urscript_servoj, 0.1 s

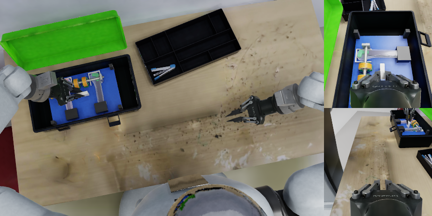R joints -19 9 -64 104 30 13 -39, 258 -210 129, 2 74 -67, 100 -3 0, 13. L joints -11 -36 95 -72 -43 -6 43, 461 254 61, 1 -50 -87, -100 -2 0, 11. Camera 95 49 1343, 20 -4 -98, -21 -98 0
servoj([-0.3391, 0.1603, -1.1241, 1.8194, 0.5309, 0.2334, -0.6852]) # right
rq_move(222) # right
servoj([-0.1956, -0.6344, 1.6666, -1.2636, -0.7519, -0.1035, 0.7465]) # left
rq_move(227) # left

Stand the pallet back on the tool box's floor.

rq_move(224) # right
servoj([-0.1801, -0.6456, 1.6668, -1.2474, -0.7531, -0.1120, 0.7388]) # left
rq_move(255) # left
